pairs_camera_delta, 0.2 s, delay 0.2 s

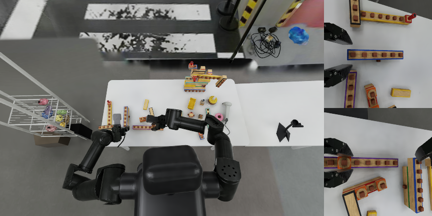R -73 152 1316, -45 31 84, 3 -93 36, 30. L -299 153 1279, -2 -8 100, 100 -4 2, 49. Camera 1337, -1 -37 -93

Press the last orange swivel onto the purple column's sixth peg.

R: position x=+2 y=+4 z=+7 rotation rx=-0.3 ry=+0.2 rz=-0.1 grip=-30 | L: rotation rx=+0.0 ry=+0.0 rz=+0.1 grip=+1
